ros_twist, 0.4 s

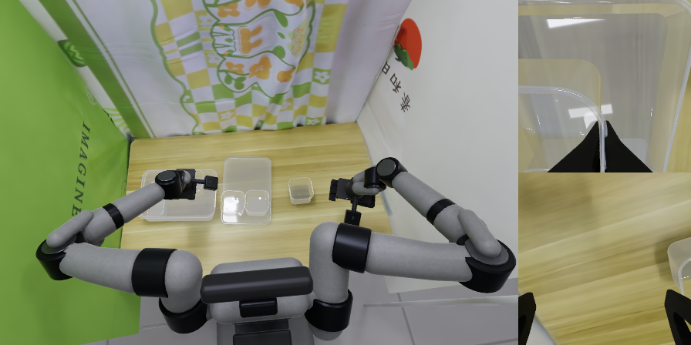R 267 -310 164, 0 0 -100, 28 96 0, 89. L 357 215 117, 0 0 -100, -100 9 0, 1. Camera -36 -10 1126, 41 -2 -91, -8 -100 -2

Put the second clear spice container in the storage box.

right_twist: {linear: {x: 0.000, y: 0.000, z: 0.000}, angular: {x: 0.00, y: 0.00, z: 0.00}}
right_gripper: {position: 0.089}
left_twist: {linear: {x: -0.002, y: 0.003, z: -0.046}, angular: {x: 0.00, y: 0.01, z: 0.00}}
left_gripper: {position: 0.000}
